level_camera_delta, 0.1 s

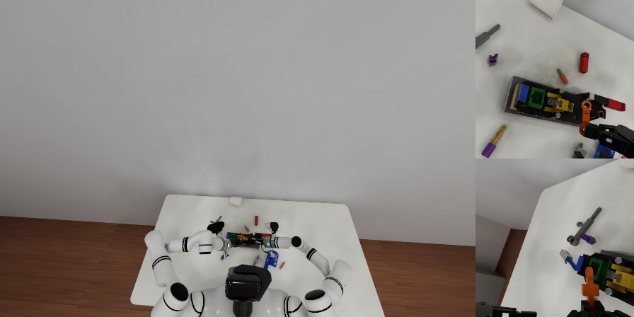R 39 1186 378, -82 54 19, 58 77 28, 7. L -1 1133 344, 40 90 17, 91 -41 5, 26. Camera 1338, 0 75 66, 100 0 0

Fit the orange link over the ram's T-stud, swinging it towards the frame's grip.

R500496499492506507493 L509498498502506499501
